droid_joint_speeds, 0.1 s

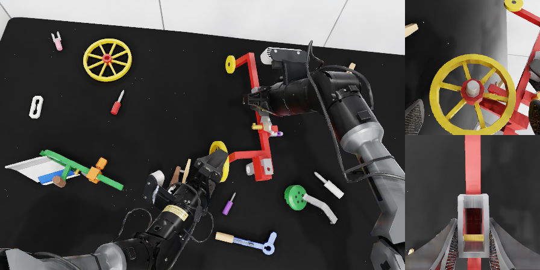R joints 18 115 -96 18 52 0, 452 -96 108, 31 39 -87, 23 -92 -33, 23. L joints -61 103 -43 -51 -39 -60, 310 -10 72, 80 -41 -44, 40 -20 90, 93. Camera 103 -8 800, 36 3 -93, 9 -100 0

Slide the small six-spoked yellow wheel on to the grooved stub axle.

[0.00, 0.00, 0.00, 0.00, 0.00, 0.00, 1.00, -0.06, -0.10, 0.08, -0.09, -0.01, 0.06, 0.07]
